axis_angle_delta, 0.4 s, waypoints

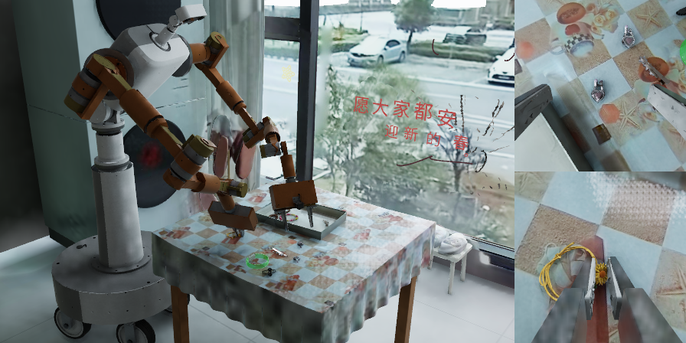R 349 -79 15, 2 53 -85, 100 -4 0, 9. L 561 -58 71, 33 -41 -85, -79 -62 -1, 84. Camera 999 -1677 881, -32 88 -34, 94 34 0

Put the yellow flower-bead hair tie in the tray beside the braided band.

right position: 0.0 0.1 5.6; rotation: 0.75 0.23 0.62 0.2; gripper: 0.3
left position: 0.0 0.0 0.0; gripper: 8.4
